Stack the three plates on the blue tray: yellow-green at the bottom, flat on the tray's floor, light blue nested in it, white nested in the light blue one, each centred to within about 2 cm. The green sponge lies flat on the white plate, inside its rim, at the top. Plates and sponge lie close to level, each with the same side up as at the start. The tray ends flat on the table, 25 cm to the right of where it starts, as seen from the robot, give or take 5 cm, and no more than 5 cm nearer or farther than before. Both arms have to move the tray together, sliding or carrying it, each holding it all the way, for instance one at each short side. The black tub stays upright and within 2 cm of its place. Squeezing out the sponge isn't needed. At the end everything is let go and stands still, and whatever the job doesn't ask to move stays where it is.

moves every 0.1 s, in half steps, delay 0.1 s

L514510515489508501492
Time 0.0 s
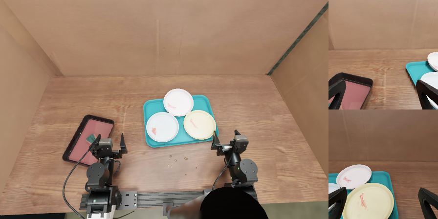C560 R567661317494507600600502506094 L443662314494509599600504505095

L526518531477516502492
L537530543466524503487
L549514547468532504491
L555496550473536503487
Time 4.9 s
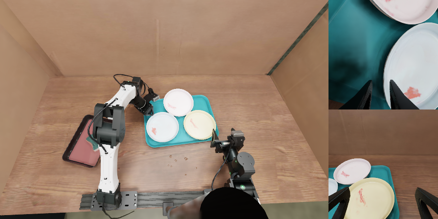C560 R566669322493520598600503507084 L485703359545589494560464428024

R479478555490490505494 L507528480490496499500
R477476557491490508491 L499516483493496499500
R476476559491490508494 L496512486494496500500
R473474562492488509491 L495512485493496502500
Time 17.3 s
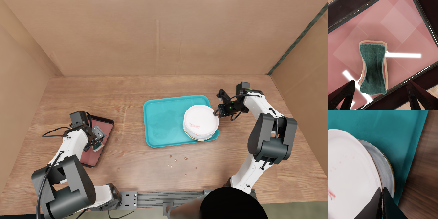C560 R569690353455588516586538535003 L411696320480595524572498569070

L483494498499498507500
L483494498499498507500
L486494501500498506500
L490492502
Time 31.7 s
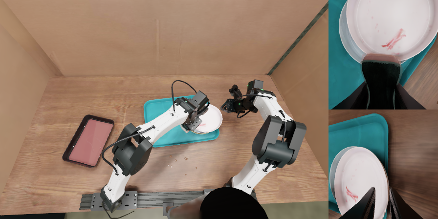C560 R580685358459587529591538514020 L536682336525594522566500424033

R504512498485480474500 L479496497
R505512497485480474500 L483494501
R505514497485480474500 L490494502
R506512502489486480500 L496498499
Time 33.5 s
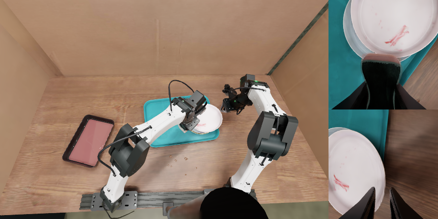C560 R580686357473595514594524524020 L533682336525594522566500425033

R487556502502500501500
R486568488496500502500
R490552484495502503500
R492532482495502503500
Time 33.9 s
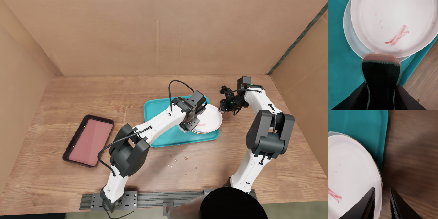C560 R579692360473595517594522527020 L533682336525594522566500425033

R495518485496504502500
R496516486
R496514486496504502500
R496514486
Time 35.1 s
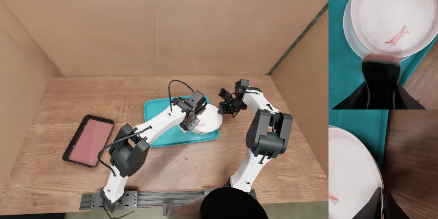C560 R578696358473595515594523525004 L533682336525594522566500425033

R501494498
R501494498
R500490500503500508500
R499484502507500519507
R489480501509500529500
R480476501511500536500
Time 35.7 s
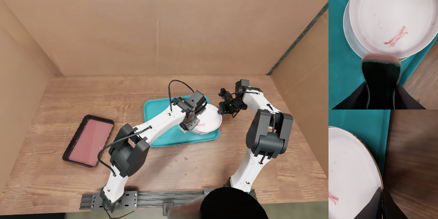C560 R578695358468593516593527525003 L533682336525594522566500425033

R472480499509498529500
R467482501509496521500
R470482504510496513500
R476482506508498509500
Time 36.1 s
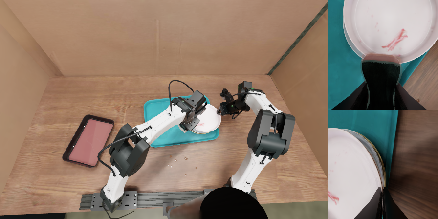C560 R575695357460590517590536524003 L533682336525594522566500425033

R472480508509498508500
R469478508509498508500
R476478506508500507500
R484478507508500507500
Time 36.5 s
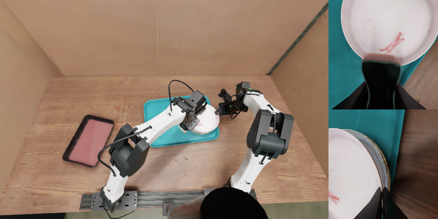C560 R573696357459590516590537525003 L533682336525594522566500425033

R488478508508500507500
R488478508508500507500
R488478508508500507500
R488478508508500507500
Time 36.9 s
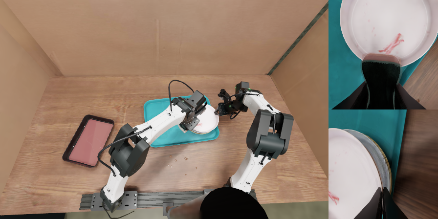C560 R573695357459589517590537525003 L533682336525594522566500425033

R489480506507500504500
R492486503505500504500
R496496499
hold
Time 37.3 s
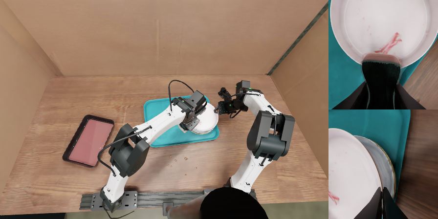C560 R571692358457588520589538526003 L533682336525594522566500425033

hold
hold
hold
R503514503499500502500
R503528503496500505500
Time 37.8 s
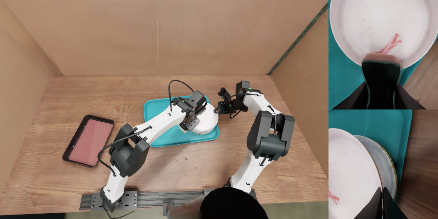C560 R571693358456588520589538526003 L533682336525594522566500425033

R503536500495500506500
R503544497492500506500
R502546494489500506500
R502542491489500504500
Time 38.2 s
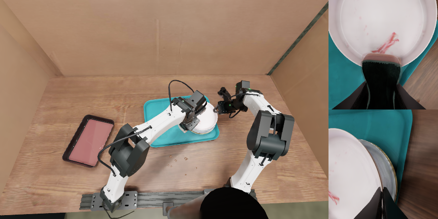C560 R570693359455587521588539527003 L533682336525594522566500425033

R504534493490500502500
R505530494493500502500
R505530494493500502514 L500500500500500500507
R505530494493500502514
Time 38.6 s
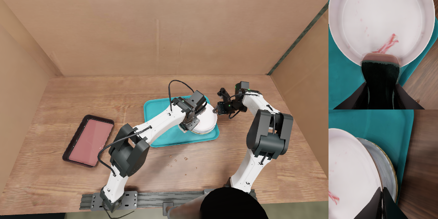C560 R570694359454586520587540527005 L533682336525594522566500425031

R505528494492500501508
R504518495
R503508500
hold
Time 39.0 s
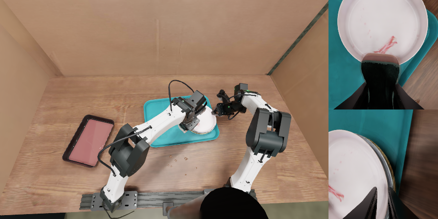C560 R570698358453587517587542525016 L533682336525594522566500425030

hold
hold
hold
hold
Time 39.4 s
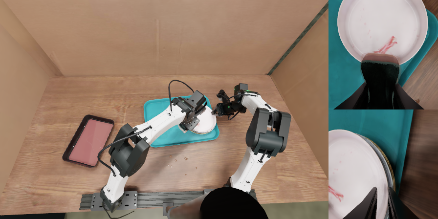C560 R570698358453587517587542525016 L533682336525594522566500425030

R511480499
R521462497
R531440500506502500500 L500500500500500500507
R536424507511502499500
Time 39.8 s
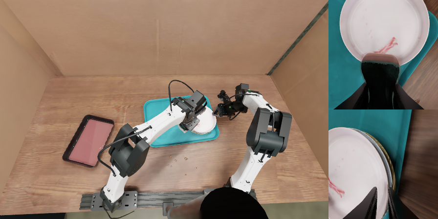C560 R572697356452587514587544523016 L533682336525594522566500425030

R532430533522512505500
R527440555532522512500
R519450567535530517500
R512458560530536523500
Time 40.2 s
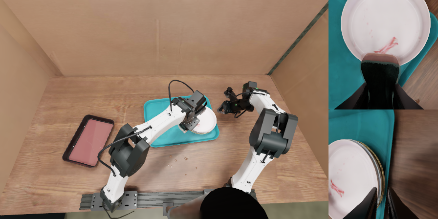C560 R578693362452584525587544522016 L533682336525594522566500425030

R505468546522536527507
R503474539518536528507
R499472523512526523500
R493474502503518518500
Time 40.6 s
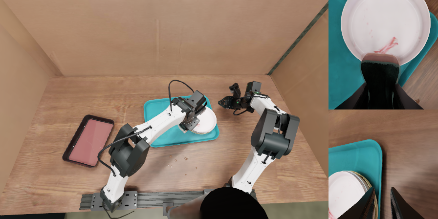C560 R581692373451574546586548515022 L533682336525594522566500425030

R492474493501510511500
R494472495502506507500
R495470496505504504500
R497470497506504502500
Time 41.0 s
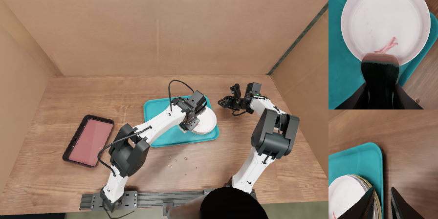C560 R580692372449572547584553509022 L533682336525594522566500425030

R498474499 L518504516
R500482500 L539508531503500500500
R500494497 L560512549505498497500
L565520556505498497500
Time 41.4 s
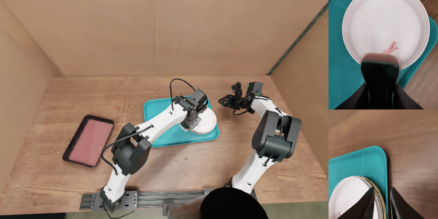C560 R580688372449571549584553510022 L536682339526594523566500425030

L545518536
L542518531
L543514529503498497500
L548514533504498495500
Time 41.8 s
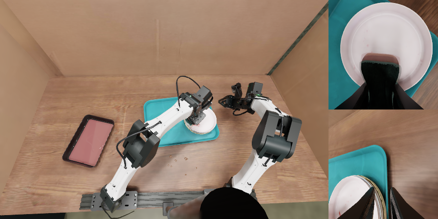C560 R580689372449571549584554509022 L544684346527593525566500425030

L534518522
L528518516
L527516515
L528516516501498498500
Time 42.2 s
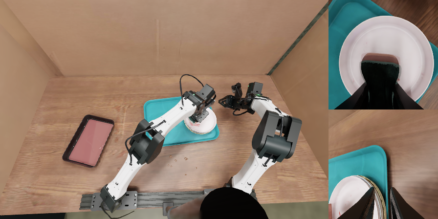C560 R580689372449571549584554509022 L547686349528593525566500425030

L525518514
L522518511501498498500
L522518511
L523516510
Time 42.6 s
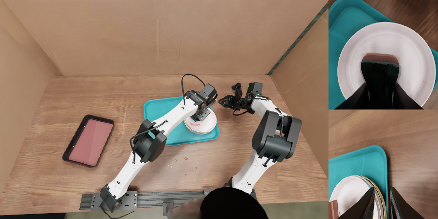C560 R580689372449571549584554509022 L549687351529592526566500425030

L522514508
L517514504
L513512503
L510510501
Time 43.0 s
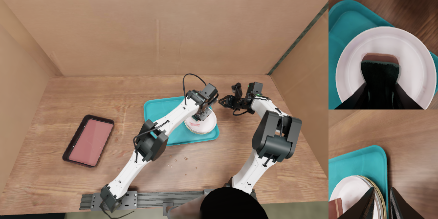C560 R580689372449571549584554509022 L551688352529592526566500425030

L510510501
L509510502
L509510502
L506510500
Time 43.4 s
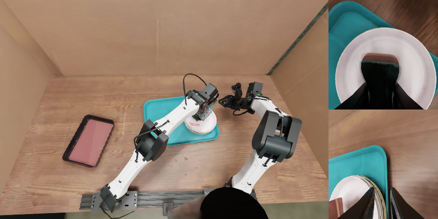C560 R580689372449571549584554509022 L552688352529592526566500425030

L503508500
hold
hold
hold
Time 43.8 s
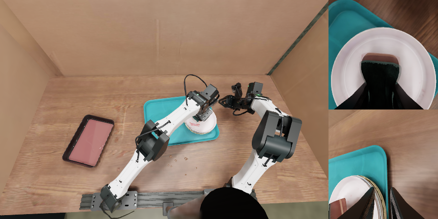C560 R580689372449571549584554509022 L553690352529592526567500425030

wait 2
L502520501
L504542501
L503556497
L495570488495500506500
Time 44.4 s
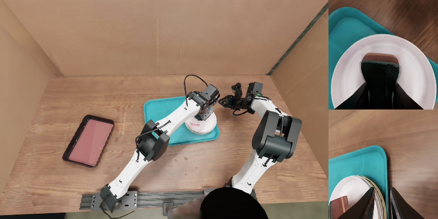C560 R580689372449571549584554509022 L554690354532591528567500426030

L495558488496500507500
L492546488496500507500
L491532489498500506500
L492526491
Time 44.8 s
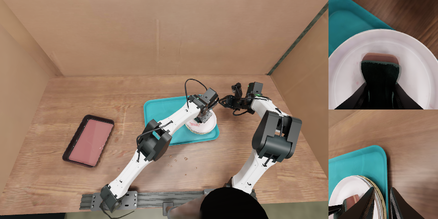C560 R580689372449571549584554509022 L555696353531591528567500425030

L491524489496500505500
L489522491496500505500
L489522491496500505533
L491522489496500505533
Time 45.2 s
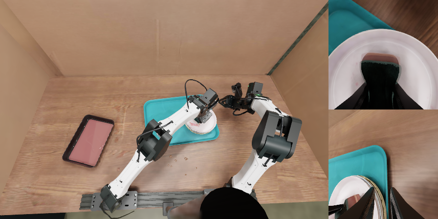C560 R580689372449571549584554509022 L555697353531591528567500425046

L492514491496500505516
L497504497
hold
hold
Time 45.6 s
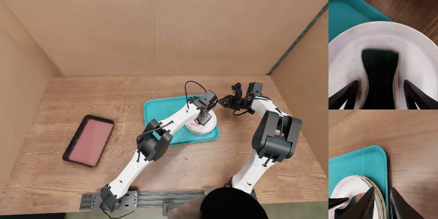C560 R580689372449571549584554509022 L554699352529592526567500425062

hold
hold
L502472501
L502448501
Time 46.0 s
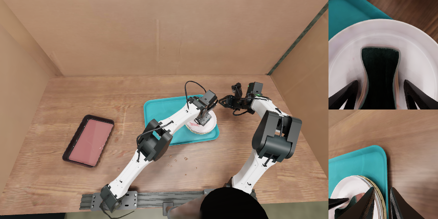C560 R580689372449571549584554509022 L553699351528593525567500425062

L498422506502498494500
L493412508503494490500
L466426500499486489500
L446422501500480482500
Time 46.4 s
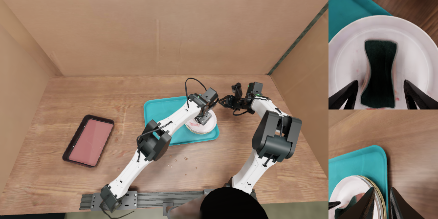C560 R580689372449571549584554509022 L551695350525594523567500426062

L428426498498476477495
L415442501494472476495
L412462495490472478493
L414478487486472480494
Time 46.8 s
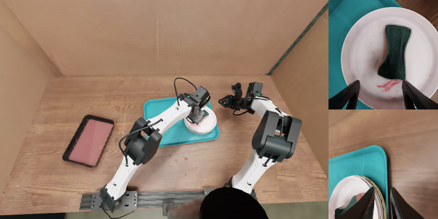C560 R580689372449571549584554509022 L540690349529592525576494435056

L418480482486474480493
L421474485488474477494
L421470487490474475493
L420470486490474475494
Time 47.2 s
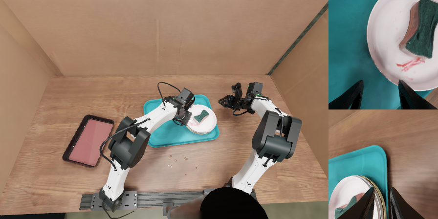C560 R580689372449571549584554509022 L526692346531592522584485447047

L420474486488474477493
L421478485490476478494
L424478484491476477493
L424480484491476477494
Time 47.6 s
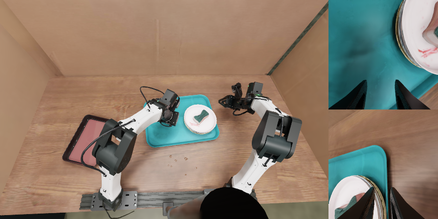C560 R580689372449571549584554509022 L512692344534591521589476461037

L424480484491476477493
L424480484491476477494
L425482483491476477493
L426482484491476477495
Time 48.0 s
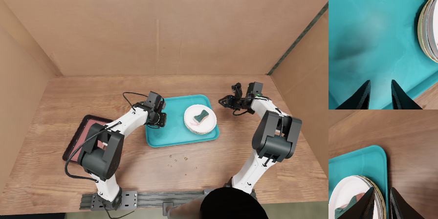C560 R580689372449571549584554509022 L498693341538590521592467477027

R490518512 L426486484491476477500
R478536523 L429490484491476477500
R477540517 L455486488496484480500
R468560512488500505500 L465492488497486482500
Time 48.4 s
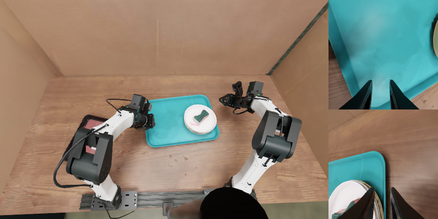C560 R581687376452569554585551512022 L484695339541589520591459495024

R464576511485498505500 L471494491500486482500
R464580514485500505500 L464500490497484482500
R471564512489500504500 L472494492497488485500
R475554510490500505500 L484494494499490486500
